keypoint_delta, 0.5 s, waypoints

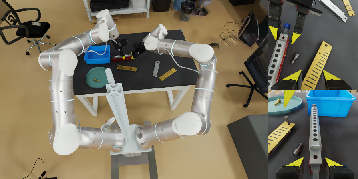R -37 1000 912, -70 71 -10, -15 0 99, 32. L -112 921 839, 32 92 -22, 26 -31 -91, 31. Camera 1036, -2 88 48, 100 2 0

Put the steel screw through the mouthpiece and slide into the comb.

R631490519495500533505500468 L592526491367529534389501551
